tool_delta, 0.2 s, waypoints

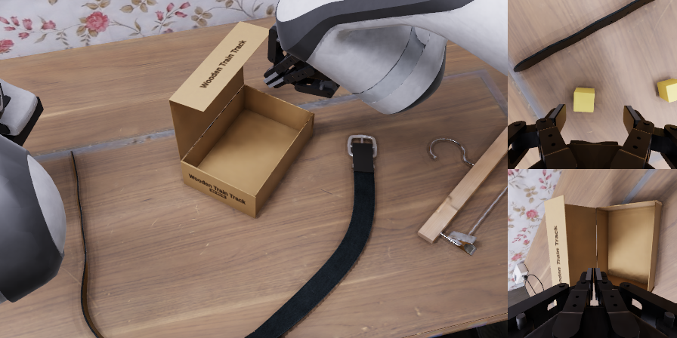R 33 641 649, -52 79 32, 68 61 -41, 3. L -383 796 577, 1 100 -3, -21 -3 -98, 66. Camera 871, 0 80 60, 100 0 0

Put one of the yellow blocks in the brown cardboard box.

R525578471481501505510 L497488506503499501500
